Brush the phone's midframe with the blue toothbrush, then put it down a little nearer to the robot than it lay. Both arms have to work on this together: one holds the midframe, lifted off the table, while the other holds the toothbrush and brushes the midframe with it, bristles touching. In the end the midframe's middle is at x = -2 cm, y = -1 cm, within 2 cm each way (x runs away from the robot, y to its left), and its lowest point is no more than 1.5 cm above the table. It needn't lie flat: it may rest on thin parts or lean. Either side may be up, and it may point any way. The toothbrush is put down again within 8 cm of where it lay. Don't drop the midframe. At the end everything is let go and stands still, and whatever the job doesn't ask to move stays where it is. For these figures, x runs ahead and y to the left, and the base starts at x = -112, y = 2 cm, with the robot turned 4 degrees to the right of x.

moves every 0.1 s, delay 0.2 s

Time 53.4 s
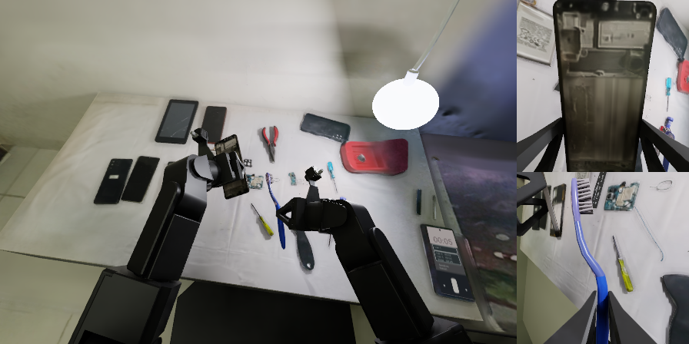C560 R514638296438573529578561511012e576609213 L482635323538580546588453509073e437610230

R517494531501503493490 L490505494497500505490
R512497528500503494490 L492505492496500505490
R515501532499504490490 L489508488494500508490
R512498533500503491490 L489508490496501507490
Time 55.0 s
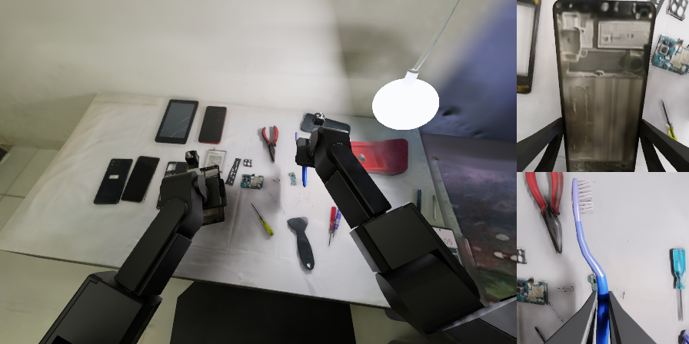C560 R534646344491594532599513492012e573602258 L467647307507596526598489517073e426607229

R499514525499502493490 L492515485496501506490
R497513526498502493490 L491517482494500506490
R495509523499501496490 L492520483494500505490
R495512516498500497490 L493519489497500504490
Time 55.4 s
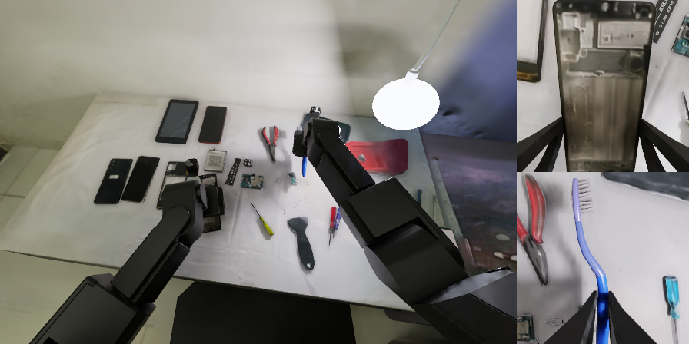C560 R537651354501595531599503488012e568597268 L464651302501598521599496516073e423606228

R496512508497500498490 L494517491497500503490e494497502
R494509506 L496516491497500502490e494496503
R492506505 L496513496498501502490
R491505504 L498511497
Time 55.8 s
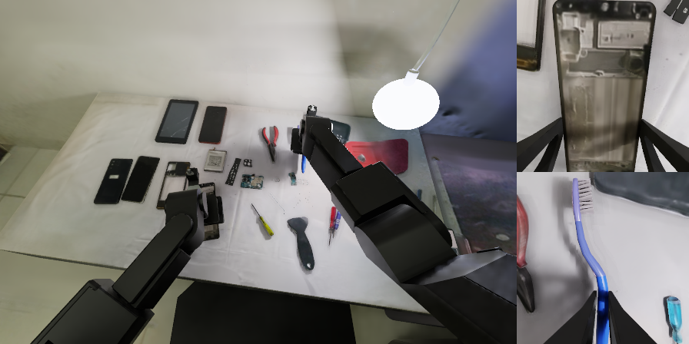C560 R538656356505595530599499487012e565594273 L463656299498598520599499515073e422606228

R491503504 L498510498
R491499505 L499509497
R490499506 L500509497
R490500506 L500510498
